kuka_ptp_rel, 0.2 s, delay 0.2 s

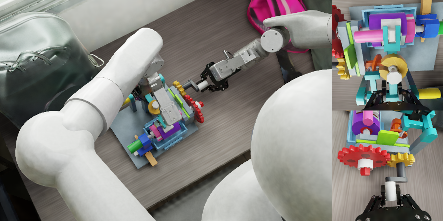R joints 65 50 -117 -77 33 -22 23, 395 -139 75, 15 72 -68, 96 5 26, 19. L joints -83 8 118 -65 9 -26 -57, 438 27 121, 0 0 -100, -5 100 0, 20. Camera 52 198 1220, 27 -16 -95, -51 -86 0

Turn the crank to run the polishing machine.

R: PTP_REL {A1 -1.18, A2 -1.51, A3 0.06, A4 2.72, A5 0.39, A6 -1.48, A7 0.02}
R: GRIP(11.9)
L: GRIP(19.4)
